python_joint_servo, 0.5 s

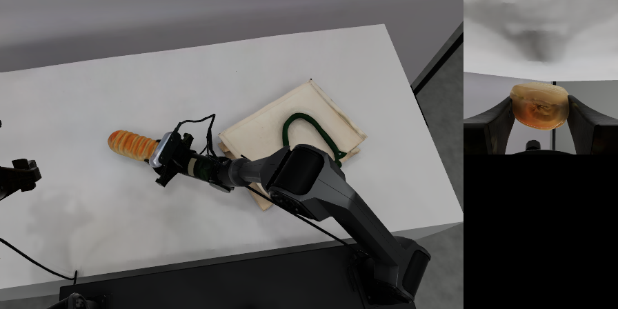R joints 46 142 -76 -11 -36 5, 366 153 77, 52 74 -42, -82 57 -2, 52. L joints 19 58 -46 -12 44 21, 265 373 295, 62 4 -78, -7 100 -1, 59. Camera -13 10 880, 40 -6 -92, -14 -99 0
right.servo_j([0.801, 2.474, -1.329, -0.193, -0.626, 0.090])
right.gripper.move(0.052)
left.servo_j([0.327, 1.015, -0.797, -0.208, 0.776, 0.365])
left.gripper.move(0.059)

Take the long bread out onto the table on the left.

right.servo_j([0.819, 2.598, -1.415, -0.166, -0.679, 0.066])
right.gripper.move(0.041)
left.servo_j([0.354, 1.017, -0.805, -0.235, 0.785, 0.404])
